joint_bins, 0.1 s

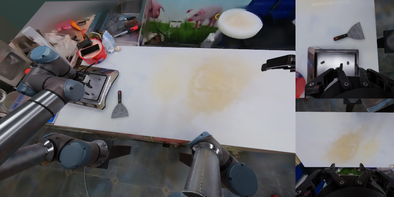R joints 46 -126 111 -95 -70 -41, 379 -408 414, 48 1 -88, -1 100 1, 88. L joints 82 -109 130 -113 -89 -92, 352 443 162, 3 2 -100, -100 8 -3, 45. Camera 78 -10 752, 39 11 -91, 12 -99 -7

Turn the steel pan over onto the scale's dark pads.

128 128 128 128 128 128 255 129 132 131 122 128 130 129
